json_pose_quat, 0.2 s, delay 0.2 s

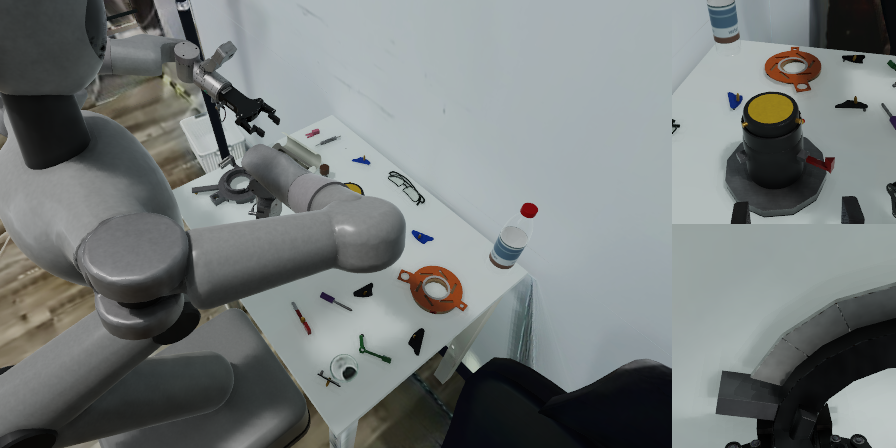R 287 26 19, -4 7 -100, -71 70 8, 21. L 401 175 247, 28 -91 -30, -96 -29 0, 50. Camera 21 -565 878, 39 49 -78, 78 -63 0
{"right": {"position": [0.287, 0.026, 0.019], "rotation": [0.006, 0.387, -0.921, -0.042], "gripper": 0.021}, "left": {"position": [0.401, 0.175, 0.247], "rotation": [0.350, 0.647, -0.483, 0.474], "gripper": 0.050}}

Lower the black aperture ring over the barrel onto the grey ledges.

{"right": {"position": [0.287, 0.026, 0.038], "rotation": [0.007, 0.385, -0.922, -0.043], "gripper": 0.000}, "left": {"position": [0.401, 0.175, 0.246], "rotation": [0.351, 0.647, -0.483, 0.474]}}
